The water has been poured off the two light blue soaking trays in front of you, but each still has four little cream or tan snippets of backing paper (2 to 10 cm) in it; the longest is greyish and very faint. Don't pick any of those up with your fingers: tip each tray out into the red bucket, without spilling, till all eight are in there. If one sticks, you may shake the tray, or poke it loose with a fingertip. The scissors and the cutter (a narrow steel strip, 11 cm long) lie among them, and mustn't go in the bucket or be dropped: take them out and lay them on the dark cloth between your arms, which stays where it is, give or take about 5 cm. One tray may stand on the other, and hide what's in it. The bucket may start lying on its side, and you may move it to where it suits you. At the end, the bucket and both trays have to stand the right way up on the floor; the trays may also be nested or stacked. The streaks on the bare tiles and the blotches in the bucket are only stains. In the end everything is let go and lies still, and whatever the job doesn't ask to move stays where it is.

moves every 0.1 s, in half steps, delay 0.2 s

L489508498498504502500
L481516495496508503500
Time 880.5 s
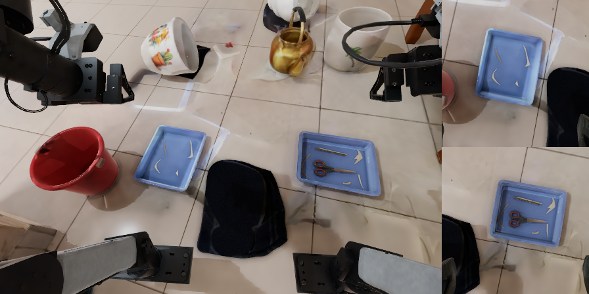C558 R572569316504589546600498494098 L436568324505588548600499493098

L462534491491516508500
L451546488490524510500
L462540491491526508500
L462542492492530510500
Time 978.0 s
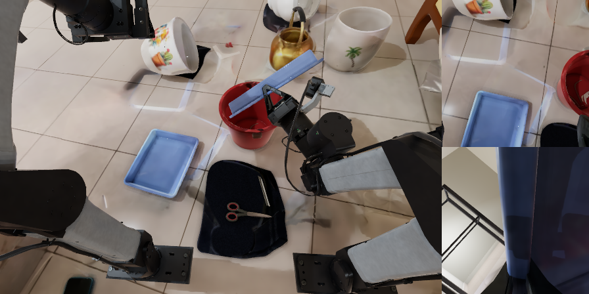C558 R519587346451480585548575545010 L446554355504576565600500494098

hold
hold
hold
hold
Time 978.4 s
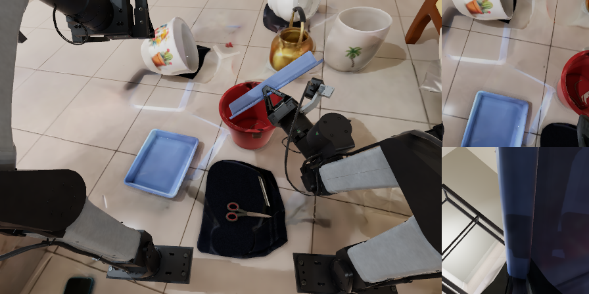C558 R519588346451481585548575545010 L446554355504576565600500494098

R504484499504500499492
R509468496508502501492
R517436493513502502492
R523406490518502501492
R526382487520500500492
R525374490520498498492
R519378495515494495492
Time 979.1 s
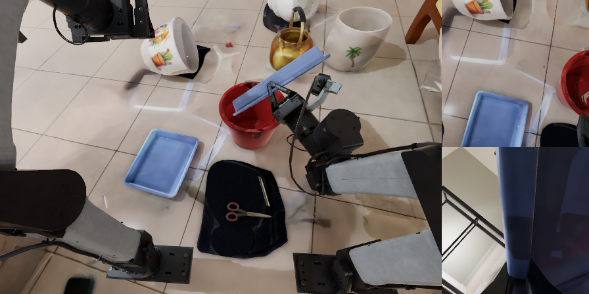C558 R522583345453480586549575544010 L446554355504576565600500494098

R515382495511492492492
R515392493506488489492
R514394489506488489492
R514396487508486486492
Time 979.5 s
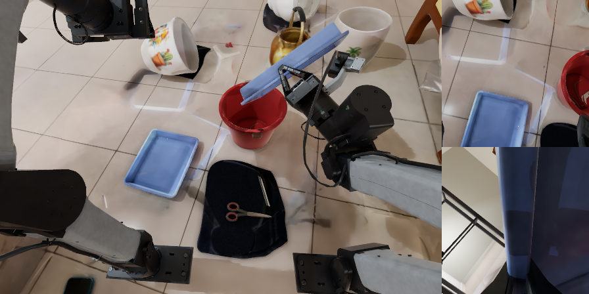C558 R527572345451485586550575542010 L446554355504576565600500494098

R512398486505484483492
R512406486505484481492
R511406482505482481492
R510416478504480479492
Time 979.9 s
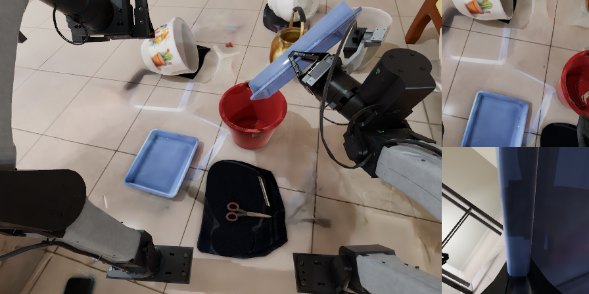C558 R531565346446496584552577537010 L446554355504576565600500494098

R510422476504480479492
R510430474506478477492
R507434472506476477492
R508444474506476475492
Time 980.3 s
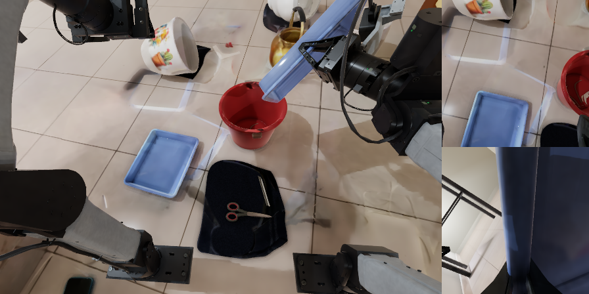C558 R534561345440510580555577531010 L446554355504576565600500494098

R506458477506474475492
R507472481504474475492
R509480480504474475492
R509484480508474474492
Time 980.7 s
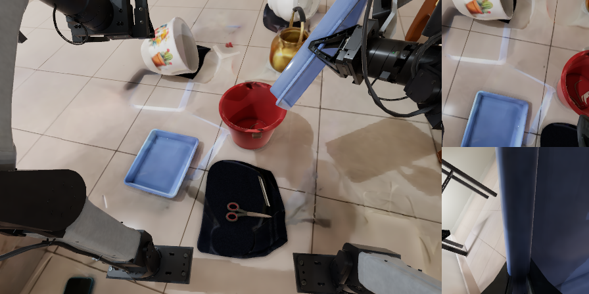C558 R537560341435523572559576529010 L446554355504576565600500494098

R511486482509472472492
R513496481509470472492
R515506481509470472492
R514522477509468470492
